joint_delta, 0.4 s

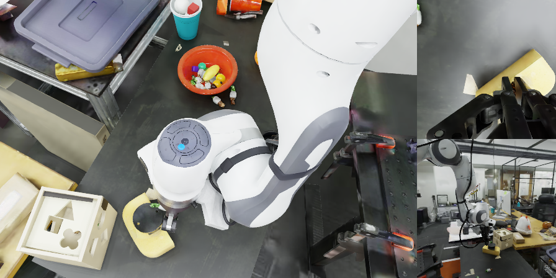R joints -6 47 7 -117 -29 170 32, 585 47 118, 13 0 -99, 11 99 2, 10. Camera 503 243 868, 2 -45 -89, -100 -7 1

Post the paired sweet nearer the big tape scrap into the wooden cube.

R541537502604514453511491
